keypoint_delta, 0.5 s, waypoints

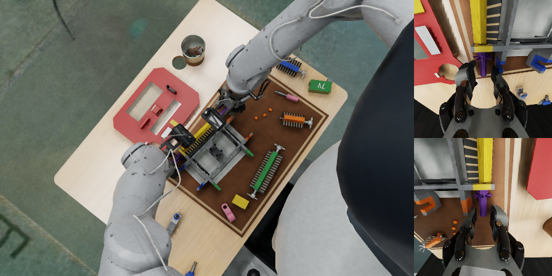R 64 1078 285, -16 97 -19, -71 2 71, 29. L -109 1075 107, 15 98 12, 72 -3 -70, 30. Camera 1109, 0 98 17, 100 0 0

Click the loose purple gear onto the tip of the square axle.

R506457504503501498497501504 L500499500498501506505500500
